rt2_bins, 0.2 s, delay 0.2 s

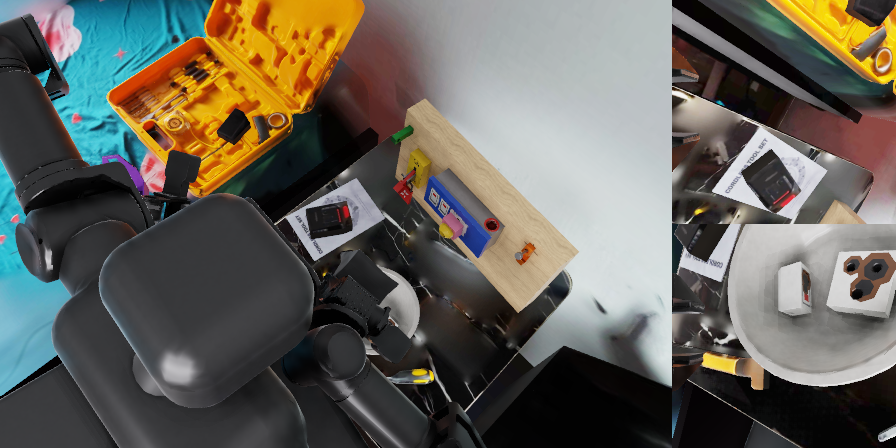R 238 74 97, 1 47 -88, -97 -21 -12, 30. L 197 298 111, 60 4 -80, 40 -88 26, 39. Camera 33 -205 1086, 30 34 -89, 75 -66 0

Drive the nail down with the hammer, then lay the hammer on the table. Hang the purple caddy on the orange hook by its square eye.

0 126 130 126 128 130 127 183 118 141 125 133 130 137 157
